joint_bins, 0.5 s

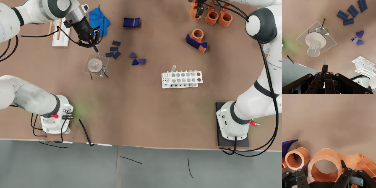R joints 11 37 8 -91 -3 124 -73, 641 -319 102, -8 0 -100, 100 4 -8, 77. L joints -24 -15 -1 -142 -31 107 -49, 278 263 259, -43 -34 -84, 63 -78 -1, 1. Camera -185 8 1154, 25 1 -97, 3 -100 -1

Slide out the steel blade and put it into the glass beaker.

123 138 125 143 129 123 128 112 129 122 132 122 132 117 144 1
